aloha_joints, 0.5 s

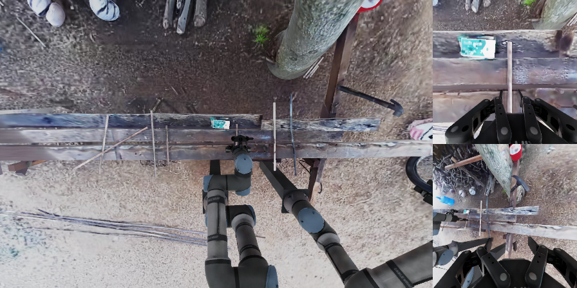R joints -138 -85 -87 -103 119 -53, 288 -575 400, 32 38 -87, 12 -93 -36, 88. L joints -88 -91 -141 -36 90 2, 364 128 19, 4 0 -100, -1 -100 -1, 38. Camera 618 251 1147, -21 -1 -98, -1 -100 1
[-1.544, -1.581, -2.457, -0.634, 1.573, 0.029, 0.43, -2.408, -1.488, -1.511, -1.795, 2.080, -0.928, 1.00]

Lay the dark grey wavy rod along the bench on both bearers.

[-1.544, -1.489, -2.410, -0.773, 1.573, 0.029, 0.53, -2.408, -1.488, -1.511, -1.795, 2.080, -0.928, 1.00]
